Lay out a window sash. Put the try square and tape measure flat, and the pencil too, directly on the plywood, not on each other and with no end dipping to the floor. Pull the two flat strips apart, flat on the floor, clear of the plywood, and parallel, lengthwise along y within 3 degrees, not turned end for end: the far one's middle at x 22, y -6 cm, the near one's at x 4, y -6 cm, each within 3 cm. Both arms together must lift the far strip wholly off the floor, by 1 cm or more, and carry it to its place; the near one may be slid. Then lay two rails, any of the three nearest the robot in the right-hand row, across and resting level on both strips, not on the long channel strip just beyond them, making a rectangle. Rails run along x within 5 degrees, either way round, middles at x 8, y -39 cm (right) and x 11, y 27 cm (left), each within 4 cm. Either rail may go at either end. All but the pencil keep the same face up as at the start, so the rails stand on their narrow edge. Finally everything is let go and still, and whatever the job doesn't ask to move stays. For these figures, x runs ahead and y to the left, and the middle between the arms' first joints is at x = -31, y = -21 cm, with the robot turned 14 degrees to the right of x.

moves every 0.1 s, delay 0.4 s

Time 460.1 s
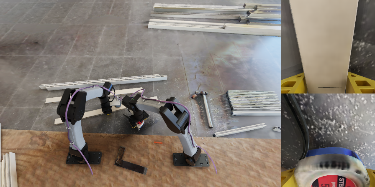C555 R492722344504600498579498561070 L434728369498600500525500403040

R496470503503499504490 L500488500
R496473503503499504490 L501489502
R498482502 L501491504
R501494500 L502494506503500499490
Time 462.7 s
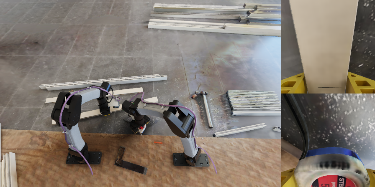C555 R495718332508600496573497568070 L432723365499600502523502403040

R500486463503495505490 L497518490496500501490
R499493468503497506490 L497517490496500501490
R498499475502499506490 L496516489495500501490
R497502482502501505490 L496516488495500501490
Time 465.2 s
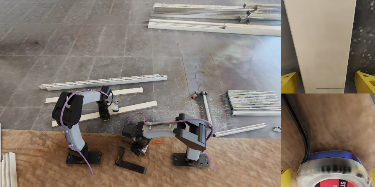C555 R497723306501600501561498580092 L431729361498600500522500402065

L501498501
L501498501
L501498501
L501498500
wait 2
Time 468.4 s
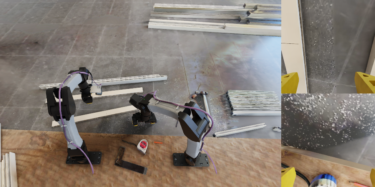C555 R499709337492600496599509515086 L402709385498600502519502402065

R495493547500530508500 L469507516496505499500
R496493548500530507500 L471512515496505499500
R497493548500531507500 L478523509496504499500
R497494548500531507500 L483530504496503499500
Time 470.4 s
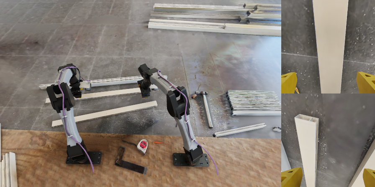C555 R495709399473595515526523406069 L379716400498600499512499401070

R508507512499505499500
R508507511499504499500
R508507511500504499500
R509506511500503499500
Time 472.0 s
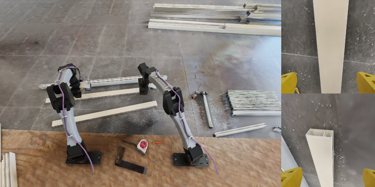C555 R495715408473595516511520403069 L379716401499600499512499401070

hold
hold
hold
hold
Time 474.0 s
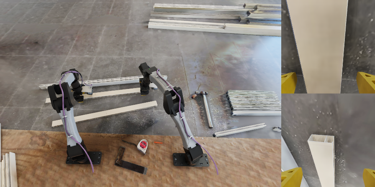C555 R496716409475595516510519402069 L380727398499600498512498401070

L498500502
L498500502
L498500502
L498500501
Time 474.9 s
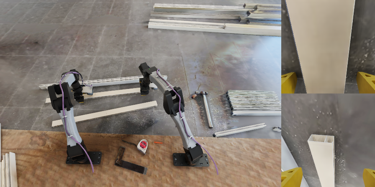C555 R496716409475595516510519402069 L380728399499600499512499401070

L499500500500499500461
L499500500500499500461
L499500500500501500490
L499499500500502500490
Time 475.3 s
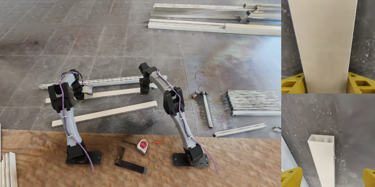C555 R496716409475595516510519402069 L380728399498600500512500401040

L499499500500504500490
L499498500500505500490
L499498500500505500490
L499498500500505500490
L499498500500505500490
L499498500500505500490
L500498500500505500490
L501498500500504500490
L502498501500503500490
L502498501
L502498500
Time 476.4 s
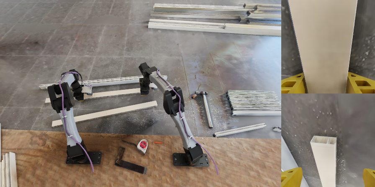C555 R496716409475595516510519402069 L379728399499600500511500401040

L502498500
L502498500
L502498500
L501498500
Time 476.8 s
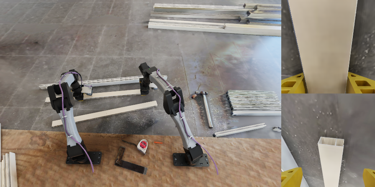C555 R496716409475595516510519402069 L379728399499600500509500400040

hold
hold
hold
hold
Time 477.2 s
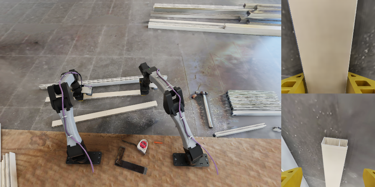C555 R496716409475595516510519402069 L379728399499600500508500400040

hold
R496509500
R492517499
R490526501
R488534502
R488533502
R489526502
R491513503
R493506504503501501500
R494504504503501501492 L500499502
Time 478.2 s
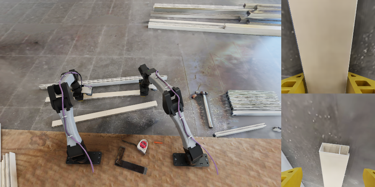C555 R495724409475596514510517402069 L379728398499600499508499400040

R495506502502500500492 L500499502
R496507500501500500495 L500499502
R497507499
R497507499
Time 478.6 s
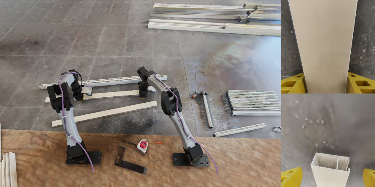C555 R494726409475596514510517402068 L379728398499600499508499400040

R497507498
R497508498
R497506498
R498503499500500499460
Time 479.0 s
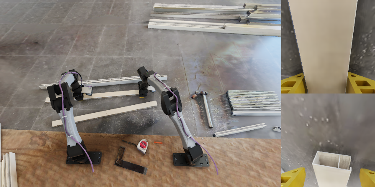C555 R494726410474595516510519402062 L379728398499600499509499400040

R498502500500501500460
R500502499500501500460
R500502499500500500460
R500502498500500500460
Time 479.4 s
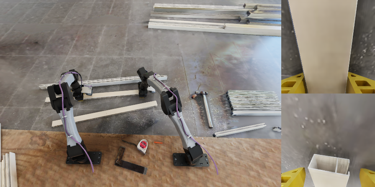C555 R493728410475595516510519402052 L379728398499600499508499400040

R500502497499500499460
R500494497 L501492499
R500485497500500499490 L501484499
R500477497 L501476499501500500490
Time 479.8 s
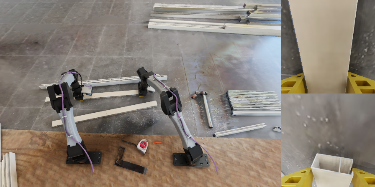C555 R493728410475595517510520402042 L379728399498600500508500400040

R500469499502500500490 L501470498
R501470499 L502474497
R501474498 L502478497
R503476497 L503482496
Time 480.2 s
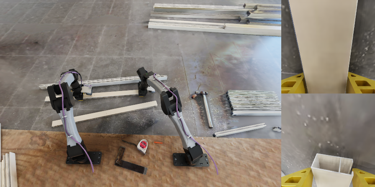C555 R493727410474595517509520402042 L378727399498600500508500400040

R503476497 L504485496
R503477497 L504486496
R503477497 L505486496
R503477498 L504487497
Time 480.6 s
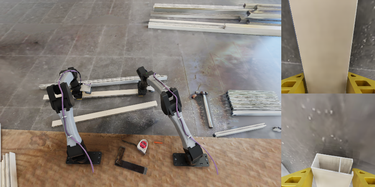C555 R492726411473595518509521403042 L378724400496600500508501400040

R503480499 L504489499
R502486501 L503495501
R502493501 L503501501
R501499501 L502506501
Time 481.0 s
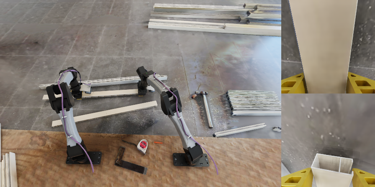C555 R492724410474595517509520402042 L378722399496600500508500400040

L502506500
L502506500
L501506500
L501506500
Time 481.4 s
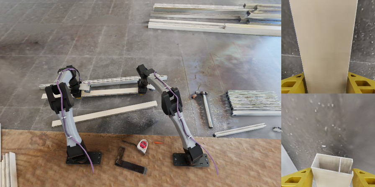C555 R493720410474595518509521403042 L378718399497600501508501400040

L501506500
L502506500
L501506500
L501505500
L501505500
R509502507502497500490 L510505498502498499490
R517502514503495500490 L519504497503496500490
R525502520505493501490 L528501495505493500490
R527499526507491503490 L532490498508492503490
R527498530508490504490 L532486500509491504490
R523498530509491505490 L529485502510491505490
R514498525508493505490 L519486505509493505490
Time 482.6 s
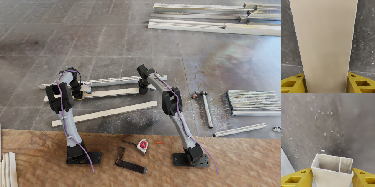C555 R496720410477596518511521403043 L382723397500600501510501400040

R509502523507493505490 L514489506508494505490
R507505522506495505490 L510492506507495505490
R503506520506495505490 L506493505506495505490
R499513517504496505490 L502497504505496505490
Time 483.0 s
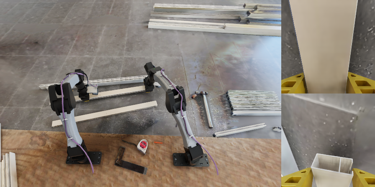C555 R506720416476595520518524405043 L393723395500600505517505402040

R495518514502496506490 L497501504503496505490
R492520513502497506490 L495502504503497505490
R492519512502497506490 L494500504503497506490
R493522511501497506490 L494503503502497505490
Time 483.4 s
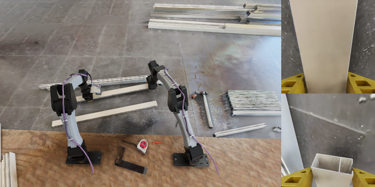C555 R511719419476594522521527406043 L399723395500600509520508402040

R493524510500497505490 L494505503501497505490
R493526510500497505490 L494507503501497505490
R493527509500498505490 L494508503500498505490
R493526507499498505490 L495508502500498505490
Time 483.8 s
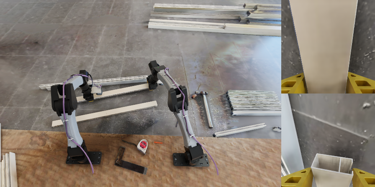C555 R511720421476594523522528407043 L399724396501600509520509403040

R494524507499498505490 L495508502500498504490
R494524507499498505490 L495508502500498504490
R494523506499498505490 L496508502500498504490
R495523506499498505490 L496508502500498504490
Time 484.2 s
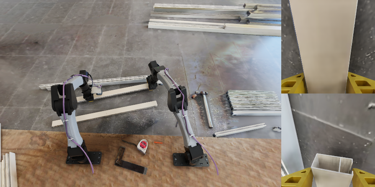C555 R511721421475594523522529407043 L399725396500600510521510403040

R495523506499498505490 L496508502500498504490
R496521505499498504490 L496507502500498504490
R496514502 L499506502
R498506501500499501522 L500504502500499501523
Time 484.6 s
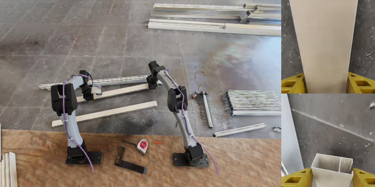C555 R510721422474594523522529407043 L398725396499600510521510403040

R499499501501499500522 L501501503501500500523
R500500500500500500521 L499501502501500500521
R501502496497502500500 L496501500
R501502495497502500500 L495501499499502503500
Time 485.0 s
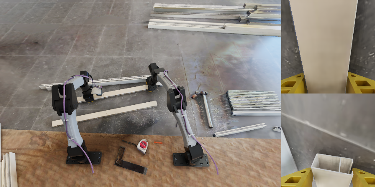C555 R509727423471593522522529407043 L398726396496600509522510403041

R501502495497502500500 L495501498499502503500
R501502495497502500500 L495501497499502503500
R502503495497502500500 L495501498499502503500
R501502496497502500500 L495501498499502503500
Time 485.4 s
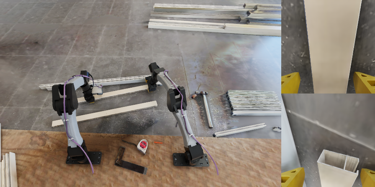C555 R509726424470592524524532408064 L399726397498599511524511404062

R501502496 L496501498
R501502497 L497501498
R501502497 L498501498
R501502497 L499501498
R501502498 L500501498
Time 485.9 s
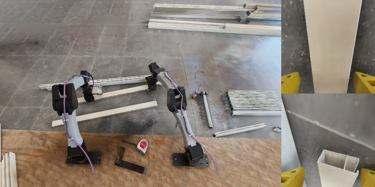C555 R509726424470592524523531408064 L398726397497599511523511403062

R501501498 L500501498
R501501498 L500501498
R501501498 L500501498
L501501498
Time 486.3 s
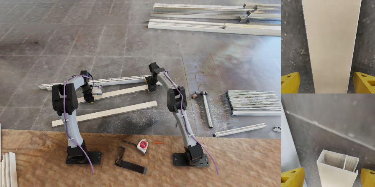C555 R509726424470592524522531408064 L398726397495599511522512403062

hold
hold
hold
hold
hold
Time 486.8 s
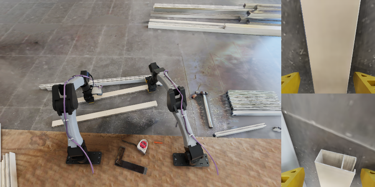C555 R509726423470593523522530407064 L398726397495599511522511403062

hold
R501496500501500500512 L500487498
R503492499501500500512 L501475497
R508478494501500499507 L501455495
R513464487 L501436497
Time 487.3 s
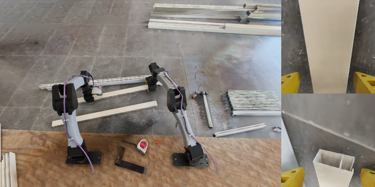C555 R509726423470593522522529407064 L398727396496599510522511403062

R520455481 L501425502505499500500
R526445481501500498500 L501422504506499500500
R533443484505500497500 L501442501505499500500
R537446486508501497500 L501462498
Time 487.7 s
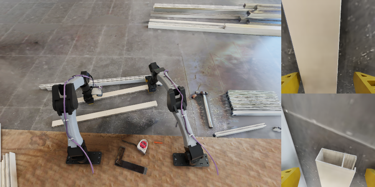C555 R509726423470593522522529407075 L398725393496600505522506403062

R540456483508500495500 L501476496
R539462487510500494500 L501479500503499500500
R539465491511500494500 L501478503504499500500
R539466492512500494500 L501478504505499500500
